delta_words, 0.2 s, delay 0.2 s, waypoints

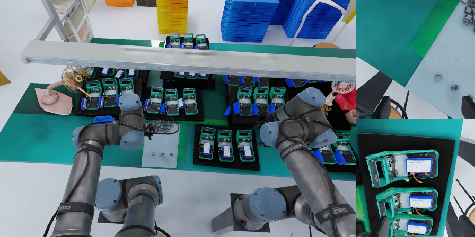R 383 794 432, -26 97 1, -3 0 -100, 87. L -154 855 420, 0 100 -1, 85 0 53, 87. Camera 1005, 2 83 55, 100 -3 0

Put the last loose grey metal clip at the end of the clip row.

done
